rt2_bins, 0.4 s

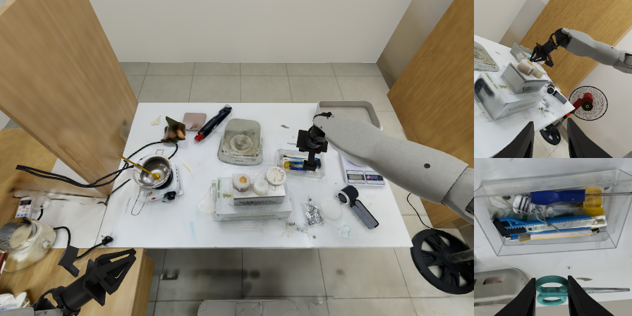R 661 -210 127, 29 -7 -96, 22 97 0, 28. L 262 315 250, 60 -80 7, -64 -42 64, 29. Base. Head 0 58. Camera 160 59 856, 53 0 -85, -1 -100 0

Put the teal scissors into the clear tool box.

0 122 130 106 128 126 129 205 128 128 128 128 128 128 171 128 128 128 128 128
